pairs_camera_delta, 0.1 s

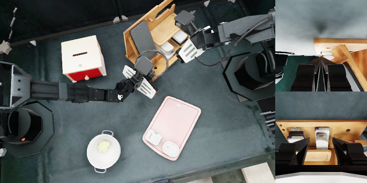R 174 -154 645, -27 -1 96, -73 66 -19, 49. L 61 -74 674, 63 -44 64, -72 -65 26, 0. Camera 665, -5 -32 -95

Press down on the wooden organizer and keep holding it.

R: position x=-2 y=+4 z=+6 rotation rx=-0.4 ry=+0.8 rz=-0.7
